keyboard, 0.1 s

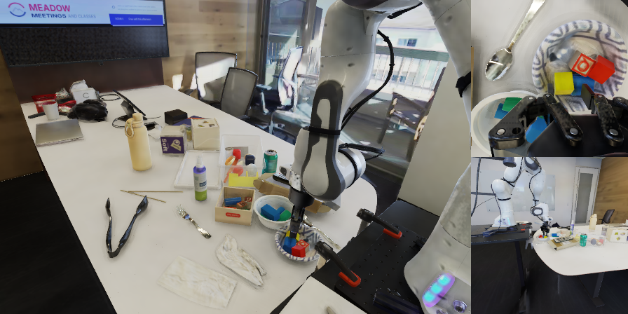R 199 588 646, -3 100 1, -35 0 -94, 46. Camera 648, 1 46 89, 100 -2 0

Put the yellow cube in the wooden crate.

> f3 x1
